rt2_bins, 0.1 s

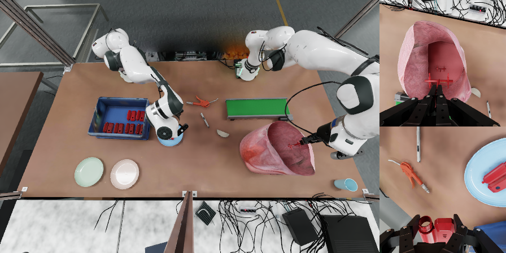R 470 -77 205, -61 4 -79, 54 -71 -45, 66. L 719 541 421, 1 0 -100, 19 -98 0, 4. Camera 869 24 1056, -34 -1 -94, 0 100 -2

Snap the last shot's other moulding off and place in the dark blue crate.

0 128 128 128 128 128 128 183 128 128 128 128 128 128 254
